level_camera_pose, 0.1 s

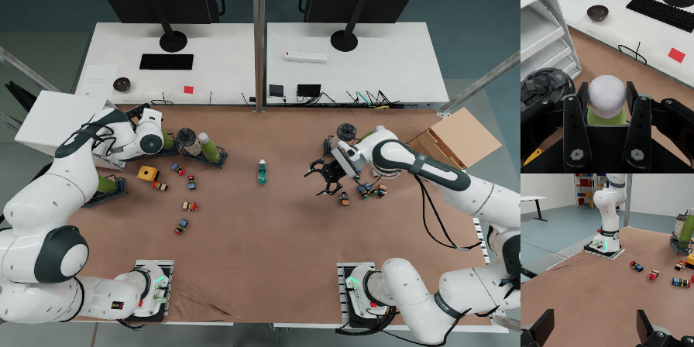R 211 840 214, -81 37 -46, -50 0 87, 88. L -529 872 539, -46 62 64, 82 2 57, 47. Camera 1168, 1 95 30, 100 -1 0
R553710304419537454450500587088 L368718385454562564582502557047

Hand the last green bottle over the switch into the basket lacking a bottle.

R553710304420537454450500587088 L370716381454562564581500559068
